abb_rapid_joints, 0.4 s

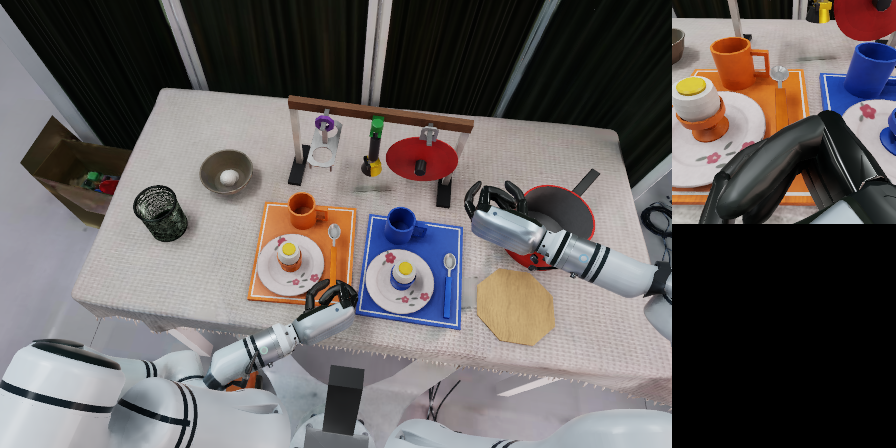R joints 13 -91 72 -65 154 66 -31, 453 -210 208, 90 -3 -43, -5 98 -19, 38, tips -24 97 118, -41 129 136, -37 79 86, -44 88 62, -63 86 55. L joints -9 -114 -9 -71 138 54 104, 293 48 58, 90 7 -44, 8 -100 0, 11, tips 3 96 108, 24 109 137, 24 83 82, 40 84 70, 57 81 61. Camera 5 1 834, 47 7 -88, 15 -99 0
T_ROB_R: MoveAbsJ [12.5,-91.2,72.1,-64.6,153.9,65.8,-31.3], vmax, fine, tool0;
T_ROB_R: g_MoveTo 38.1;
T_ROB_R: Set_thumb [-23.7,97.5,118.4];
T_ROB_R: Set_index [-40.7,128.5,136.4];
T_ROB_R: Set_middle [-36.9,78.9,86.1];
T_ROB_R: Set_ring [-44.1,87.6,61.9];
T_ROB_R: Set_little [-63.3,85.8,54.7];
T_ROB_L: MoveAbsJ [-9.4,-113.7,-8.7,-70.6,137.9,54.4,104.4], vmax, fine, tool0;
T_ROB_L: g_MoveTo 10.6;
T_ROB_L: Set_thumb [3.3,95.8,107.6];
T_ROB_L: Set_index [24.0,108.9,137.3];
T_ROB_L: Set_middle [24.2,83.2,81.8];
T_ROB_L: Set_ring [39.9,83.9,69.8];
T_ROB_L: Set_little [57.1,81.4,60.7];

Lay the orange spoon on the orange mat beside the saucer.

T_ROB_R: g_MoveTo 44.9;
T_ROB_R: Set_thumb [-23.6,97.7,118.1];
T_ROB_R: Set_index [-40.7,128.1,136.3];
T_ROB_R: Set_ring [-44.2,87.6,62.0];
T_ROB_R: Set_little [-63.3,85.8,54.8];
T_ROB_L: MoveAbsJ [-10.0,-116.7,-8.1,-65.0,138.7,56.9,103.5], vmax, fine, tool0;
T_ROB_L: g_MoveTo 0.0;
T_ROB_L: Set_index [24.0,108.7,137.2];
T_ROB_L: Set_middle [24.1,83.2,81.6];
T_ROB_L: Set_ring [39.9,83.9,69.9];
